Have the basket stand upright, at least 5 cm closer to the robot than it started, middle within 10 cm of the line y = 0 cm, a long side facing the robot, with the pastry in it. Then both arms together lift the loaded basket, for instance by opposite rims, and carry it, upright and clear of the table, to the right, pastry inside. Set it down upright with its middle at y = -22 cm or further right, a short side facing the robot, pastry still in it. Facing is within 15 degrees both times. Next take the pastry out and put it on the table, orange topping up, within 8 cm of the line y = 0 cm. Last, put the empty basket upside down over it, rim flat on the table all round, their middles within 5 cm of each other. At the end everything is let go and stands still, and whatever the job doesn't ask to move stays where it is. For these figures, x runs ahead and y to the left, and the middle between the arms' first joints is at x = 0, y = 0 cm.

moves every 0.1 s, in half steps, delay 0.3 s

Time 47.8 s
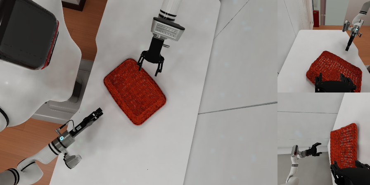C581 R463693263574518565487598488062e390627203 L512678302476571434406500533061e488614383

hold
hold
hold
hold
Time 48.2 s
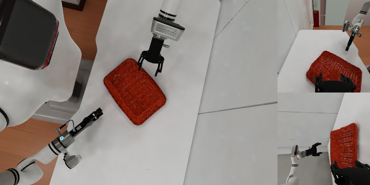C581 R463693263574518565487598488062e390627203 L512678302476571434406500533061e488614383

done
